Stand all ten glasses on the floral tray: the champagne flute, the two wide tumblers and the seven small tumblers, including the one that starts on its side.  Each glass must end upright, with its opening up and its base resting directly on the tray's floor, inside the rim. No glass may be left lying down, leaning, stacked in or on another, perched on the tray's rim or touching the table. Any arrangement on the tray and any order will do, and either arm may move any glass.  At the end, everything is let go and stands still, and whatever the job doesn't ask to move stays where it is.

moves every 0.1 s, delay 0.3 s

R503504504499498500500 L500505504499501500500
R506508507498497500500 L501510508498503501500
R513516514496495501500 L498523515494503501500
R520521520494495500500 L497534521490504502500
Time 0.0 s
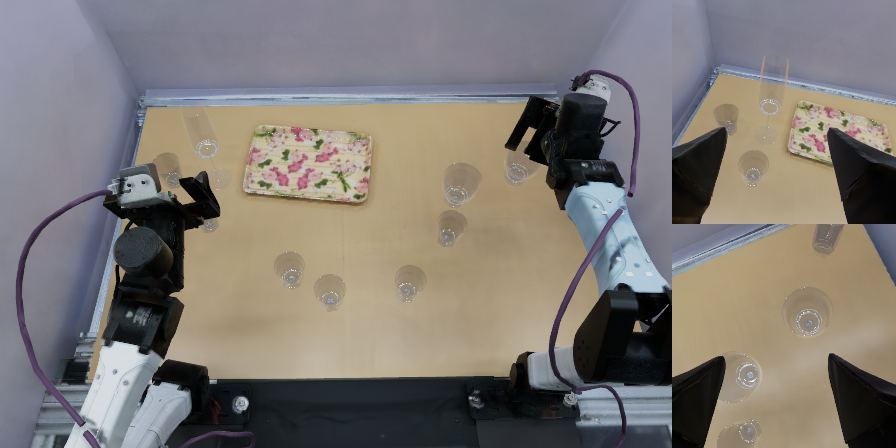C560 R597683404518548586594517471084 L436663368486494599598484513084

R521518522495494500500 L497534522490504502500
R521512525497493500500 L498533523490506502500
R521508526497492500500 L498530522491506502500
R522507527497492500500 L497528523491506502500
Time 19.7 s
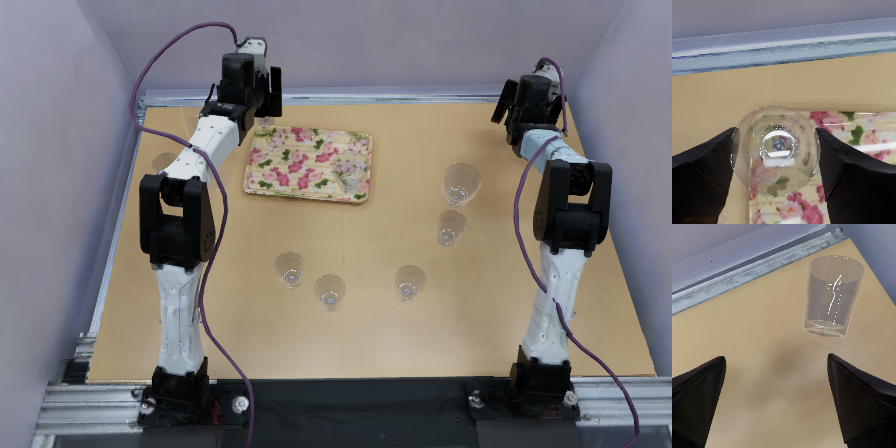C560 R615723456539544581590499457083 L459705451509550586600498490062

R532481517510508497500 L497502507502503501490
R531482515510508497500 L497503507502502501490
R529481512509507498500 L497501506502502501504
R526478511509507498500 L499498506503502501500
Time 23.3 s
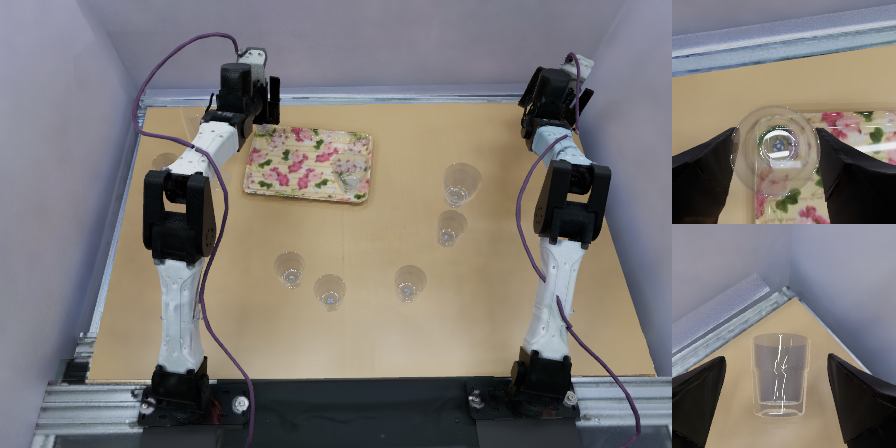C560 R634724465556531577581502441083 L457714454511549586599500487062

R505513503 L507520499
R504503503 L507511500501501499504
R504500502503501499500 L507508500
R504502502 L507509498500501500490
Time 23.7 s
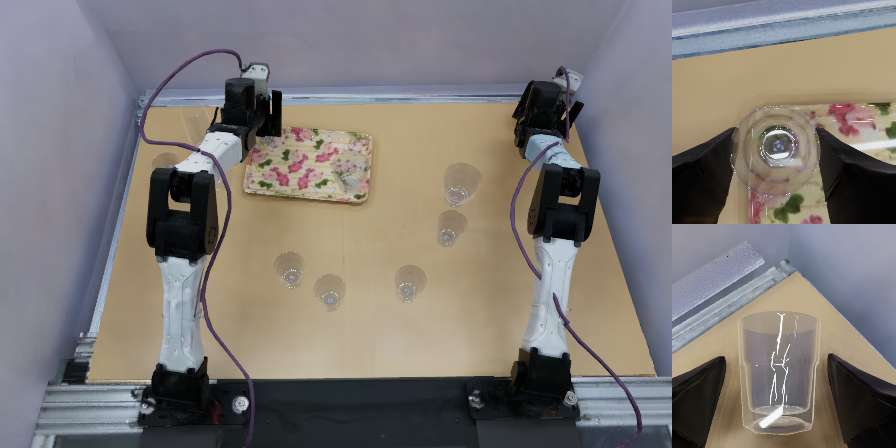C560 R635736466556535575580500440083 L457724453511551585599500487062

R504505501 L507510498
R504505500 L507510498
R503506500 L506510498500501500504
R503505500 L504510497
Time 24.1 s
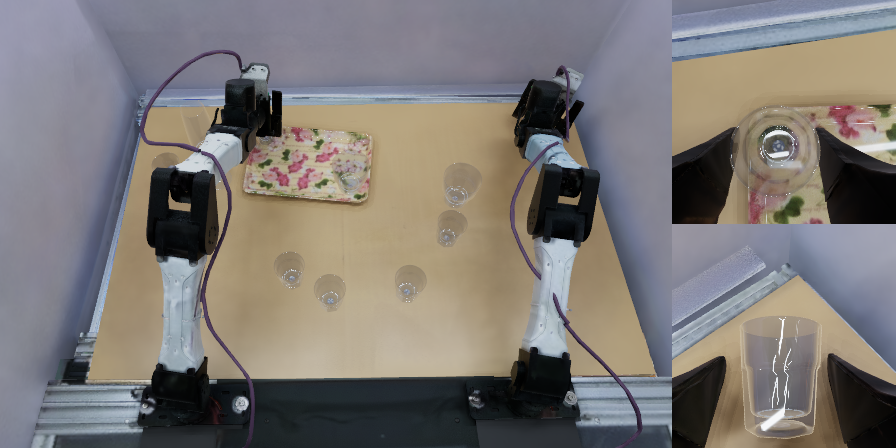C560 R635735467556534575580500440083 L457724453511550586599500487062

R503505499 L500506498499500500490
R503504498499501500469
R502503498499501500469
R502502498499501500477 L498501499499500500514
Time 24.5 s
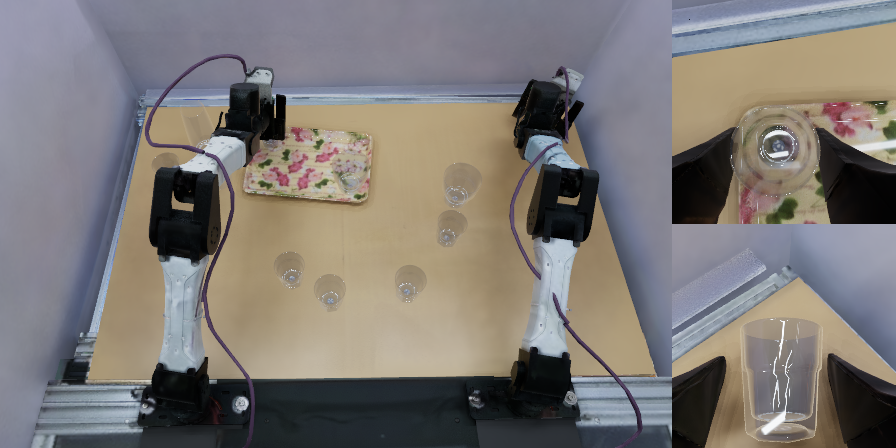C560 R635735467557532576580501440083 L459726453512550586599500486062

R502502499499500500494 L498503498498500500510
R501503498499500500494 L498491497497500500508
R501503498498500500494 L499479496
R500498498499500500504 L502464495
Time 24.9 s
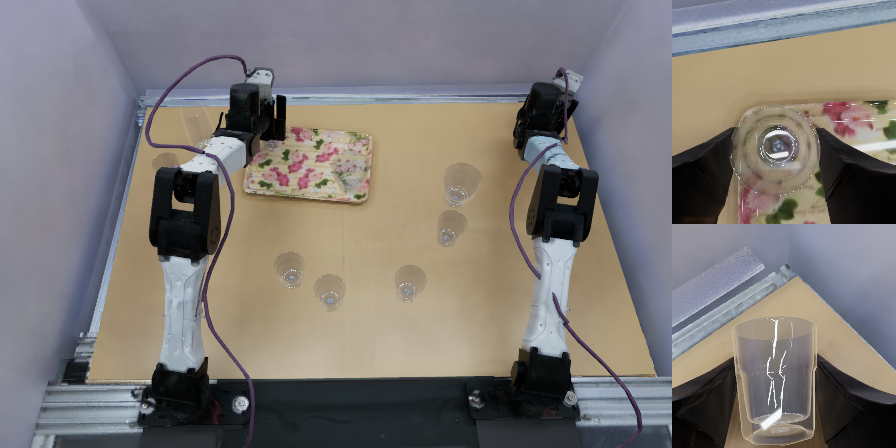C560 R635736467557532575579501439058 L459726453512550586599500486068

R500494499 L505448496500501500500
R500489499499499500500 L507435496
R500488499 L507437495503502499500
R498474498500497500500 L518438489503503499500
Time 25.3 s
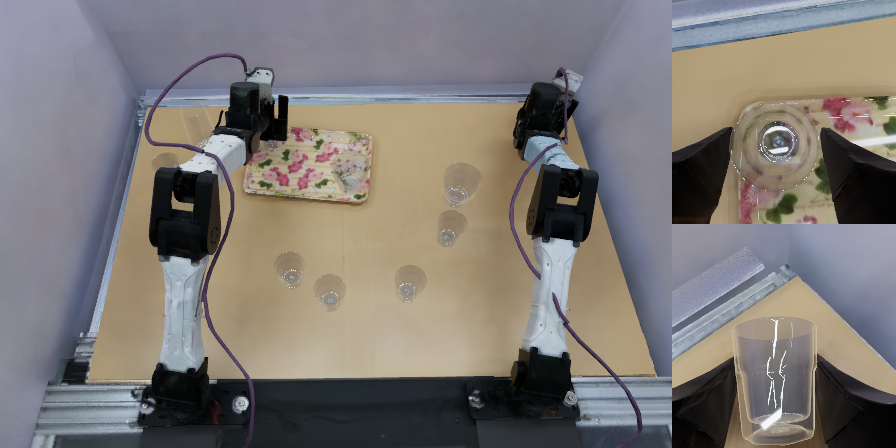C560 R635736467557532575579501439058 L459726452512553584599500486072

R497460496501495500500 L527443483504505499500
R496446494502493499500 L535448478503506499500
R496443495503493499500 L531454481503505499500
R493442487504490499500 L531460478502505499500
